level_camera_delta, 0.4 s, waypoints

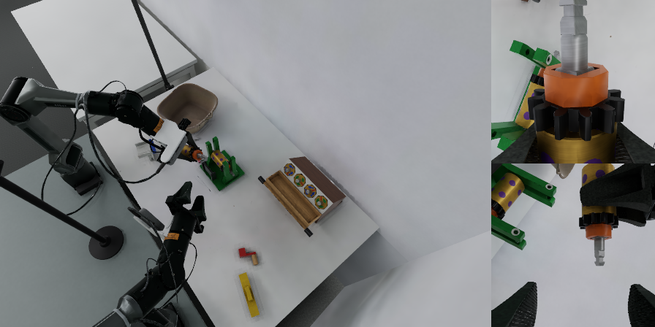R -141 665 298, 14 20 97, -37 -90 24, 61. L -169 694 442, 55 83 -7, -47 24 -85, 40. Camera 902, -1 86 50, 100 1 0

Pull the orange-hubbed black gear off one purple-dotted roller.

R476467538504471467499 L467477454441482495489
